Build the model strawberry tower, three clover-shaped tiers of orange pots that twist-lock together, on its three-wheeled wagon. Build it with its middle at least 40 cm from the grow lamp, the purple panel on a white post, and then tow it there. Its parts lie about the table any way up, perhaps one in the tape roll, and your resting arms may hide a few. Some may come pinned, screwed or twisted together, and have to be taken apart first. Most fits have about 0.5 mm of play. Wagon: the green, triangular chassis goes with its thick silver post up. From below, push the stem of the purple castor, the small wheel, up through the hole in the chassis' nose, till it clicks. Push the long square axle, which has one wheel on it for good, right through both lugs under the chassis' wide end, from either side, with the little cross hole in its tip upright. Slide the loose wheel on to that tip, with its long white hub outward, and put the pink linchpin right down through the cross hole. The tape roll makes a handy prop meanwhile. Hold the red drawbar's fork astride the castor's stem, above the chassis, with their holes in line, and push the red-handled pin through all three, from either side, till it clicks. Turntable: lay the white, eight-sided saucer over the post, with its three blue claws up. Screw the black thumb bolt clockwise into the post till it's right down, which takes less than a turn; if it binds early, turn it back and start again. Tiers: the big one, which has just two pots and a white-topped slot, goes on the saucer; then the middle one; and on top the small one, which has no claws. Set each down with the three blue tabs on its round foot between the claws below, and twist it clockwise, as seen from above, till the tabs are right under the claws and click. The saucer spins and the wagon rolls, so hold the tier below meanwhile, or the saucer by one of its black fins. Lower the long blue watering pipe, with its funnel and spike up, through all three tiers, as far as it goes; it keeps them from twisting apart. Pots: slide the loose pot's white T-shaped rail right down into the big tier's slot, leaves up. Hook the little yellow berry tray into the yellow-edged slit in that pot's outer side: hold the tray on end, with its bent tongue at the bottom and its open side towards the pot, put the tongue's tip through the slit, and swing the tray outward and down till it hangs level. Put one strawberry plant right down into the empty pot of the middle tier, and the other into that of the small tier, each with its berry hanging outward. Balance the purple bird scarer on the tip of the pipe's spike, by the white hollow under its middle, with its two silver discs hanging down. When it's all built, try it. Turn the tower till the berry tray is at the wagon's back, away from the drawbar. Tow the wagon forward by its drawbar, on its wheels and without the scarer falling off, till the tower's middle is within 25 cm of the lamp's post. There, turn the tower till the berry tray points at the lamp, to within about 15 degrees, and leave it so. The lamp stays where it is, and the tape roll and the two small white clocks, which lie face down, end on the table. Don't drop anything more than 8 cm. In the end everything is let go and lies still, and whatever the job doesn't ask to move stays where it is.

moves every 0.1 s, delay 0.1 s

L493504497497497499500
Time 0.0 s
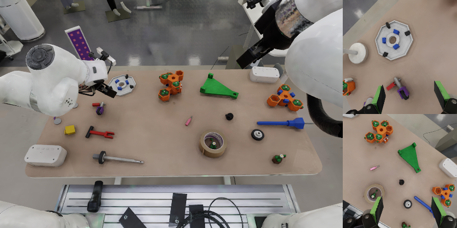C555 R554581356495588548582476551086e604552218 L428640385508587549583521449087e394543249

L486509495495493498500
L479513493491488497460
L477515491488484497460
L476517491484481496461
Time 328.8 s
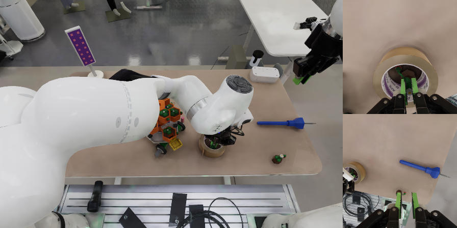C555 R604609358498600500598502521021e609546239 L539666331500600500587500451012e437558281

L495443502499502500490
L492445505499503501490
L481454515499506501490
L472456522499509501490
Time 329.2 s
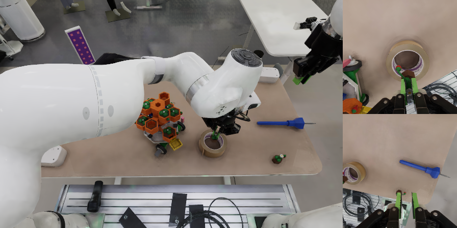C555 R604609358498600500598502521021e609546239 L536643333500600500584500446012e431554279

L462460528499511500490
L462463529499512500490
L463466528499513500490
L464466528500513501490
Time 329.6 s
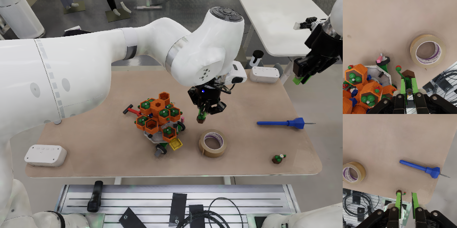C555 R604609358498600500598502521021e609546239 L521628346499600500574501432012e423550278

L463465528499513501490
L463465528499513501490
L464467527499511500490
L465469525500509500490
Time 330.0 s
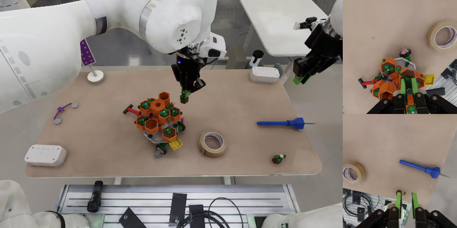C555 R604609358498600500598502521021e609546239 L505613359498600500560501420012e418549278

L467480515499507500490
L469489509499506500490
L479504498500504500490
L488511491
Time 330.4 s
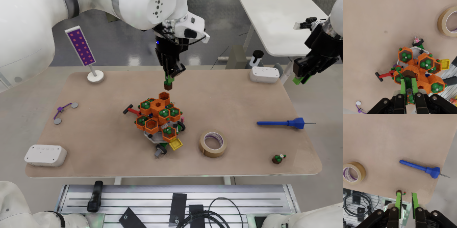C555 R604609358498600500598502521021e609546239 L493608364498600500553501415012e413547277

L497511491
L499504498
L500498501
hold
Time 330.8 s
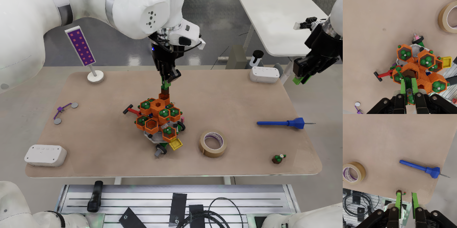C555 R604609358498600500598502521021e609546239 L492610362499600501553501415012e410546275

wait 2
L499501498499500499490
L498502495498501498490
L498502494
L498503495
L499504495
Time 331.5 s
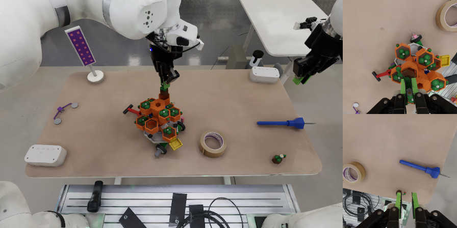C555 R604609358498600500598502521021e609546239 L491611360500600499552499415012e409546274

L499505496
L499502497
hold
hold
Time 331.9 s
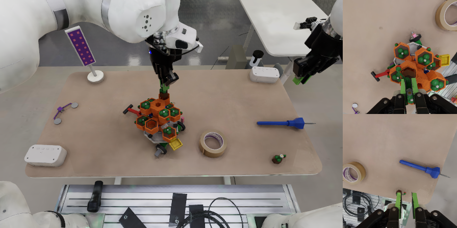C555 R604609358498600500598502521021e609546239 L491612359500600499552499415012e409545273

hold
L501503499
L501506499
L501509499
L501509500
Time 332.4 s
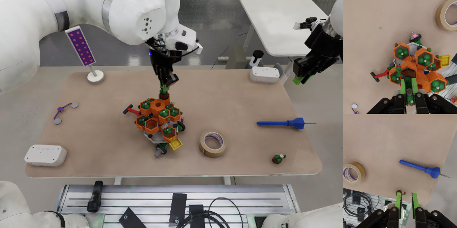C555 R604609358498600500598502521021e609546239 L491614359500600499552499415012e409545273

L500506500
L500506500
L500506500
L500507500
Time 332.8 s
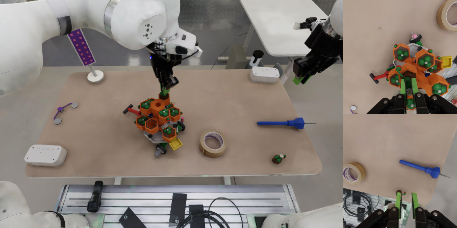C555 R604609358498600500598502521021e609546239 L491617359500600499552499415012e409545273

L500506500
L500506500
L500504500
hold
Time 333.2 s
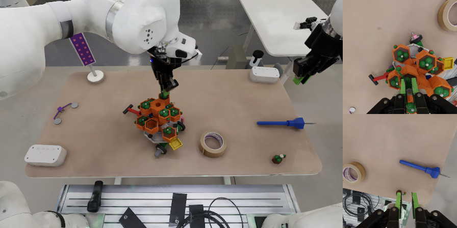C555 R604609358498600500598502521021e609546239 L491619359500600499552499415012e409545273

hold
hold
L500500500500499499516
L500500500500499499516
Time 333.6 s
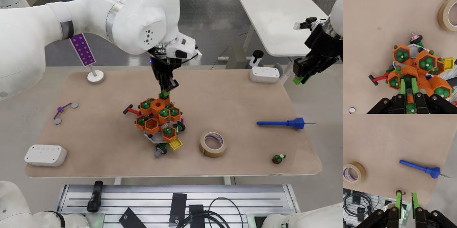C555 R604609358498600500598502521021e609546239 L491619359500600499553499415012e408545273

L500500500500500500516
L500500499500500500508
L501500500
hold
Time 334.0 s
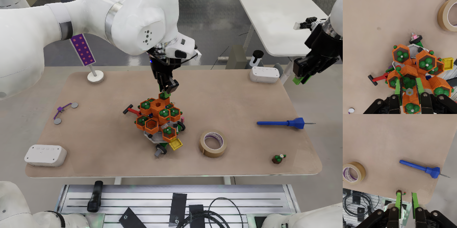C555 R604609358498600500598502521021e609546238 L491619359501600499553499415028e408545273

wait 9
R500508491499503500500
R501516483498506500500
R501526470497511501510
R501530465496516501510
R500533462495519501507
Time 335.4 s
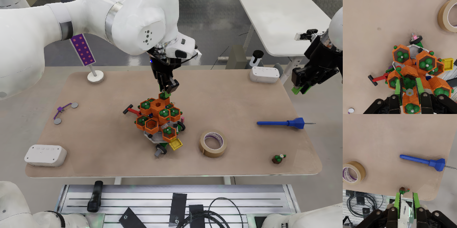C555 R604618348496600495600504505032e609547232 L491619359501600499553499415028e408545273

R500533464494521501500
R500532465494522501500
R500532464493523501500
R500533465494523500500
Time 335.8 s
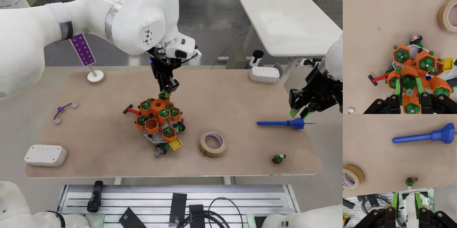C555 R604631333492599487596504472032e607550223 L491619359501600499553499415028e408545273

R500533465494522501500
R499534467495520501500
R498534469495518501500
R497533477496514500500
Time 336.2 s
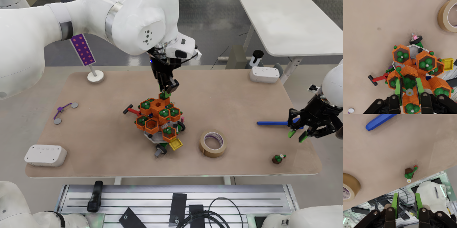C555 R603645319486597481583501445032e604553217 L491619359501600499553499415028e408545273

R496531483498510500500
R496525490499506500500
R497521493
R498510498
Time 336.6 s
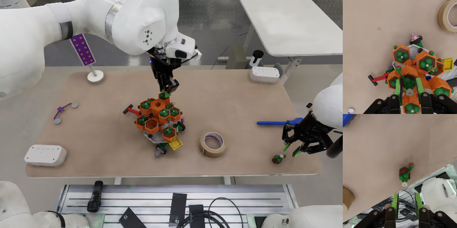C555 R602656314484596479578500437032e602554214 L491619359501600499553499415028e408545273

R499504500
hold
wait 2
R499507500500501500500
R498513500500502500500
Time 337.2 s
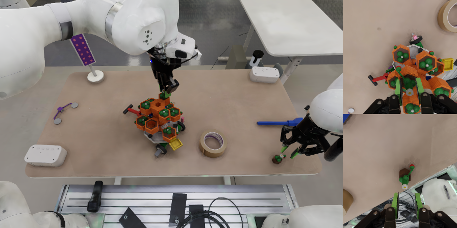C555 R602657314483596480577500437032e602554215 L491619359501600499553499415028e408545273

R498512501
R498509500
R498508499
R498510499
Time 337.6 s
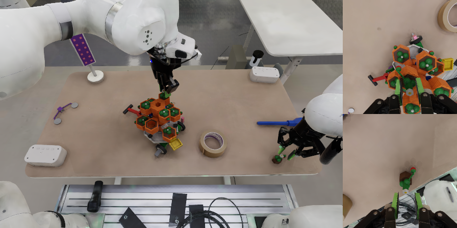C555 R601661314483596480577500436032e602553216 L491619359501600499553499415028e408545273

R498510500
R499504500501501500500
R498505499
R498506499
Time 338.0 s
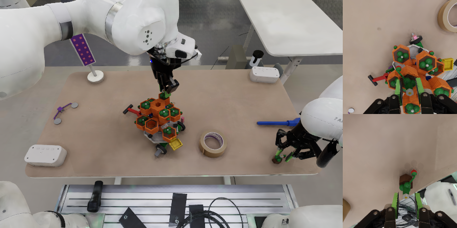C555 R600664314483597480576500435032e602552217 L491619359501600499553499415028e408545273

R498508498
R499505499
R499502500
hold
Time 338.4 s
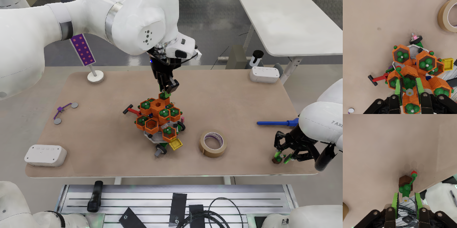C555 R600666313483597481576500435032e602553217 L491619359501600499553499415028e408545273

hold
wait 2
R500500500500500500468
R500500500500500500468
R500500500500500500472
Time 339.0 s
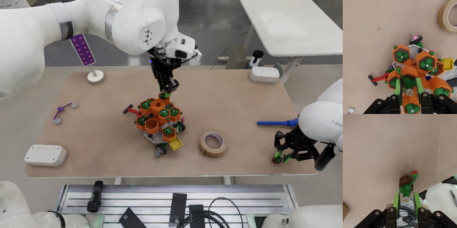C555 R600666313483597481576500435018e602552217 L491619359501600499553499415028e408545273

R500500500500500500482
R500500500500500500488
R500500500500500500488
R500500500500500500488
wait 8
R500485500 L499485500
R500469500 L499469500
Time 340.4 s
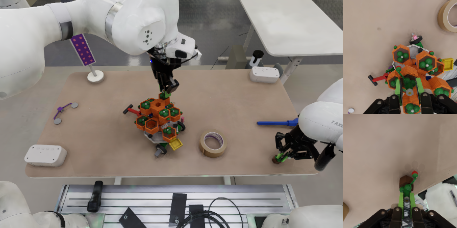C555 R600665314483597481576500435012e602553215 L491618359501600499553499415028e408545273

R496451500501491500490 L493456502
R492447499503482500490 L487457504500498501500
R487449500503478500490 L467476513500493501500
R486451500503477500490 L451492518501489502500
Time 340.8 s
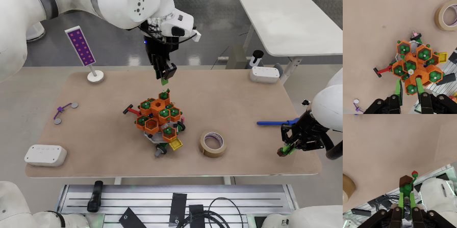C555 R597645315487597481588503453012e605557210 L486602362500600500557499418028e406545272

R485454501504475500490 L441502519501488501500
R485455501504474500490 L444501515502489501500
R485457500504474500490 L445500511501489501500
R486458501503473500490 L443502510501488501500
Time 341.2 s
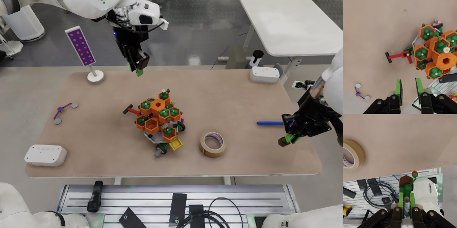C555 R590626316493598484599505489012e610558209 L462602369499600501571501429028e399543268

R485460501503472500490 L442503507501488500500
R484462502503471499490 L442503504501489500500
R479466503504471499490 L442504500500488500500
R476469502503471499490 L442506499500488500500
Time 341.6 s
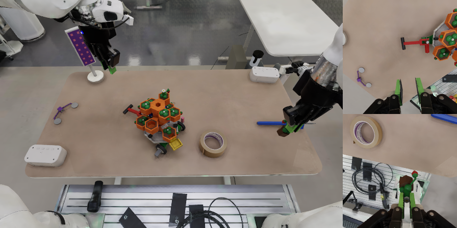C555 R582611317499599488595505532012e616557213 L438603372499600501582501443028e391543262

R471476503502471500490 L443507495500488500500
R468481504502470499490 L443508493501488500500
R465489504503470499490 L447508490500489500500
R465494504503471499490 L452509489500490499500
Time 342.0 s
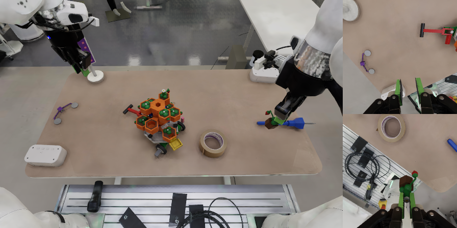C555 R568603319504600492571502570012e619554220 L415606370500600500591501459028e385543255

R465498505503471499490 L461508489500491499500e496502482
R465499506503470499490 L466507490500492499500e498502483
R464499505503469499490 L476506491500495500500
R465499505502470498490 L482505493500496500500
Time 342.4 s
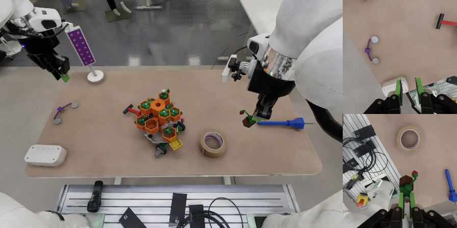C555 R552603321507600499533499594012e619550229 L401608367501600499595499470028e383544249

R464499505502470498490 L491503496
R463499506502470498490 L496501498
R464498505503470498490
R465498505503470498490
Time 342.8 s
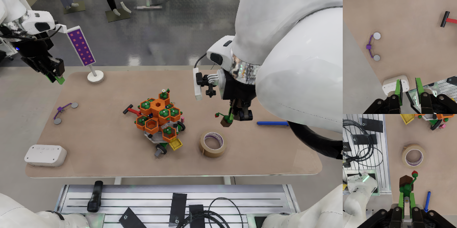C555 R536602323509599506489495599012e616547237 L399609366501600500596499472028e382544248

R463499505502470498490
R463499506502471497490
R462498507502471497490
R461498506503471497490
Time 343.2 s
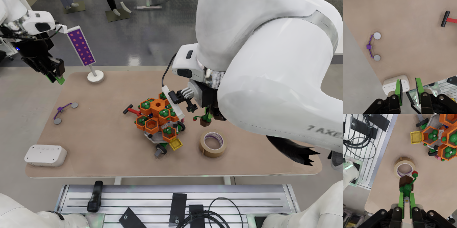C555 R519603325508599512446494584012e610545245 L398609366501600500596499472028e382544248

R461499506503472497490
R460500506503472497490
R458502506502472497490
R458503508502473497490
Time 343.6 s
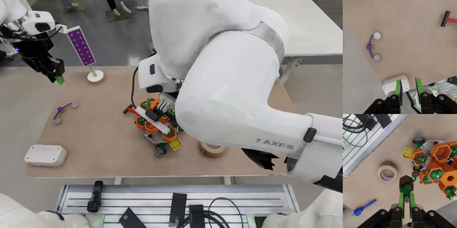C555 R502603327505598518416494555012e601544252 L398609366501600500596499472028e382544247

R457508507503474496490
R457512507503474496490
R460519508503476497490
R463522509503478498490
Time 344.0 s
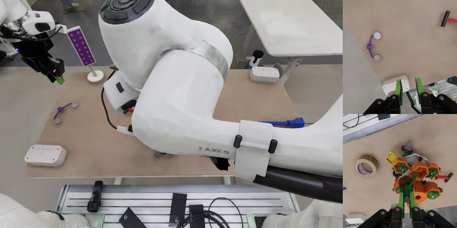C555 R484609329502597523402498519012e590545259 L398609366501600500596499472028e382544247

R475524512503483498490
R485524514502487498490
R498519516501492499490
R503516515501495500490
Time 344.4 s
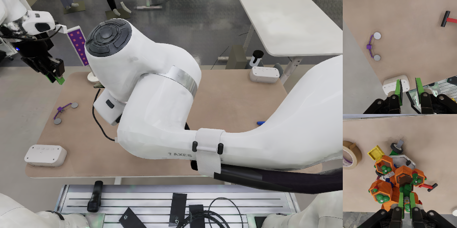C555 R476620334500597526400500499012e584546263 L398609366501600500596499472028e382544247

R505507508
R503501503
R502497500
R502497501
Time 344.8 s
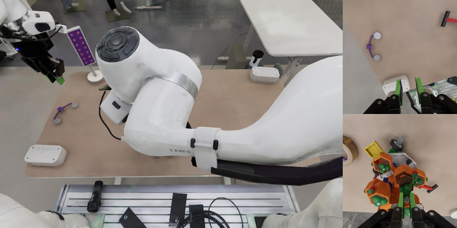C555 R477622336499597526400500497012e584546264 L398609366501600500596499472028e382544247

R502498501
R502498501
hold
hold
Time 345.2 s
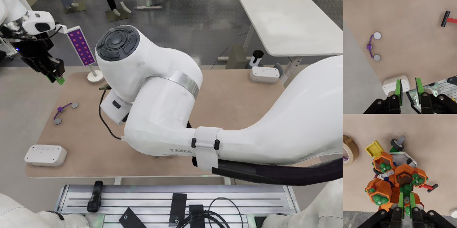C555 R477621337499596526400500497012e584546264 L398609366501600500596499472028e382544247

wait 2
R501502501499501500490
R502505503
R501506504
R500507504
R499505503
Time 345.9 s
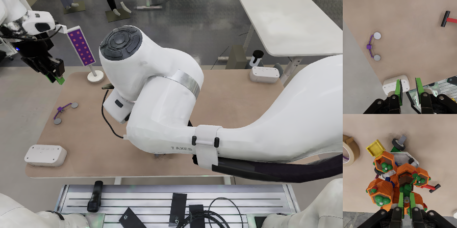C555 R478623338500597526400500498012e584546264 L398609366501600500596499472028e382544247

R499502502
hold
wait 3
R499503500499500501490
R499505501499500502490
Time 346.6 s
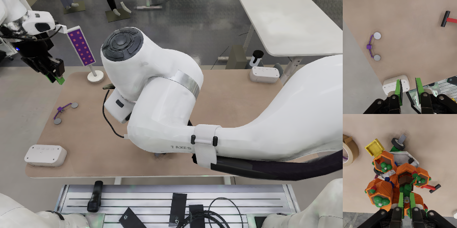C555 R478624338499597525400500498012e584546264 L398609366501600500596499472028e382544247

R500509501
R501510500
R500507499
R500505500
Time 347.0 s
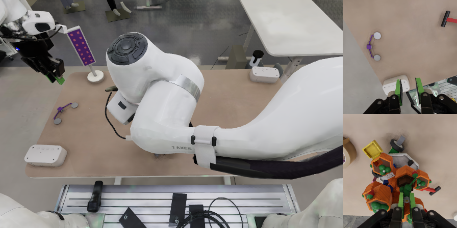C555 R478627338498597525400498498012e583546264 L398609366501600500596499472028e382544247

R500506500
R500508500
R500508500
R500507500
